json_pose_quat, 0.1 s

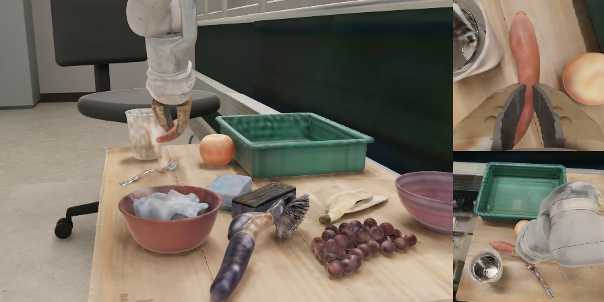R 468 230 76, 14 38 -91, 92 -39 -2, 23. Camera 272 -769 288, 29 92 -25, 95 -30 0
{"arm": {"position": [0.468, 0.230, 0.076], "rotation": [0.122, -0.816, -0.540, -0.168], "gripper": 0.023}}

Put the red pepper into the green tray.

{"arm": {"position": [0.472, 0.227, 0.092], "rotation": [0.121, -0.816, -0.540, -0.170], "gripper": 0.018}}
